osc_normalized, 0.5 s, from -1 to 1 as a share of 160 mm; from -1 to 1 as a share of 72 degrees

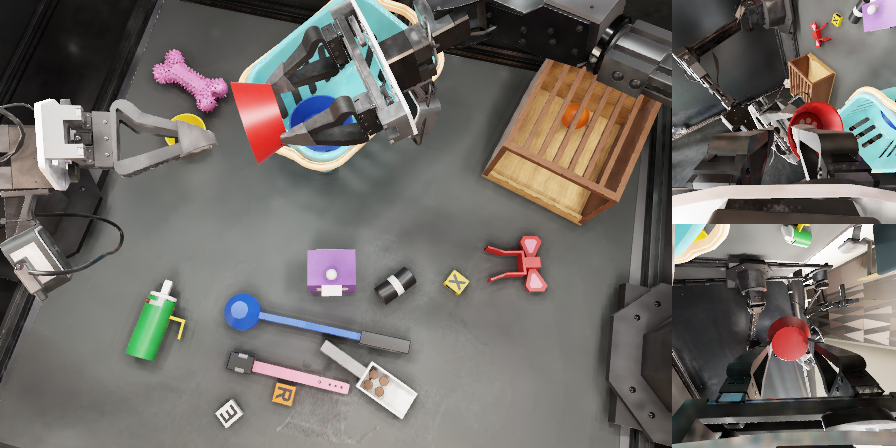R 101 80 284, -55 79 -28, -84 -52 18, 62. L 37 127 329, 37 -86 -36, 22 46 -86, 27. Camera -115 -29 700, 28 8 -96, 24 -97 -1

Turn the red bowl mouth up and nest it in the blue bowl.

[-0.002, 0.001, -0.008, 0.001, -0.003, 0.002, -0.40, 0.027, 0.003, 0.015, -0.002, -0.036, -0.005, 0.27]
